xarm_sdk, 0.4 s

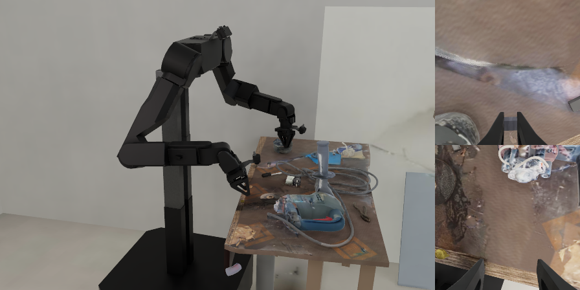R 373 -248 103, 47 17 -86, 34 -94 0, 45. L 426 339 75, 7 -6 -100, -45 -89 2, 11. Base. Camera 699 -1629 792, -28 90 -34, 95 30 0
right.set_servo_cartesian([372.6, -247.7, 102.8, -179.9, -30.3, 19.5])
right.set_gripper_position(381)
left.set_servo_cartesian([425.7, 339.4, 74.9, 178.7, -5.3, -26.5])
left.set_gripper_position(90)
base.move(0.0, 0.0, 0.0)

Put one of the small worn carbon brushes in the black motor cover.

right.set_servo_cartesian([372.6, -247.7, 102.8, -180.0, -30.4, 19.5])
right.set_gripper_position(383)
left.set_servo_cartesian([401.5, 400.9, 92.2, 179.3, -5.8, -17.5])
left.set_gripper_position(49)
base.move(0.0, 0.1, 0.0)
